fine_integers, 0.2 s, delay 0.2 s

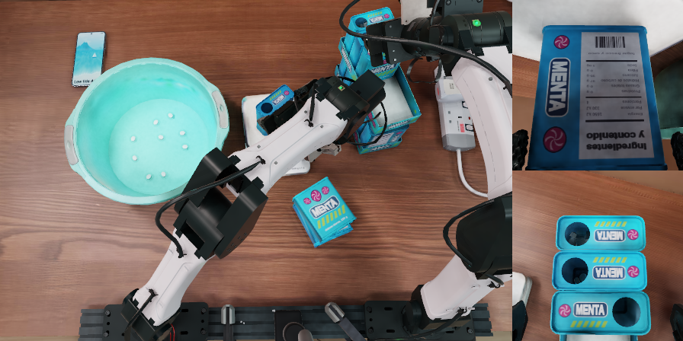R 481 -191 239, 57 17 -80, 28 -96 0, 88. L 400 4 120, 52 48 -71, -65 76 3, 88. Camera 25 43 903, 30 1 -95, -1 -100 -2
48120,-19139,23931,-28695,-4093,-9438,8770,39984,396,11999,-8174,22465,3791,8787

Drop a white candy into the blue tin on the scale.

48113,-19140,23923,-28697,-4102,-9437,8820,37819,1970,16563,-8907,22495,3120,4748
